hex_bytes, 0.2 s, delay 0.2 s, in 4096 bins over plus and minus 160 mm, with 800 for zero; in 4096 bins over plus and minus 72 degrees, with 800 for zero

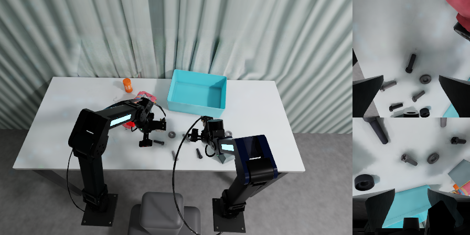R 124 891 475, -35 75 56, -92 -39 -6, 54. L -105 897 477, 23 97 7, 0 -8 100, 96. Camera 1003, 2 84 54, 100 -2 0

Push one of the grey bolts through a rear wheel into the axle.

8B981D8FD7B887460871991F85C6A375873D6DA007
